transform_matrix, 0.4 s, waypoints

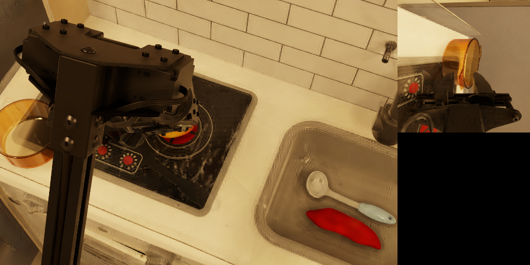R 260 172 47, -25 89 -39, -11 37 92, 25. Camera 8 -126 632, 46 21 -86, 42 -91 0
matrix: -0.961 -0.115 -0.253 0.260 -0.278 0.373 0.885 0.172 -0.007 0.921 -0.391 0.047; gripper: 0.025

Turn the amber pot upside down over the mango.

matrix: -0.960 -0.116 -0.256 0.257 -0.281 0.375 0.884 0.185 -0.007 0.920 -0.392 0.064; gripper: 0.000
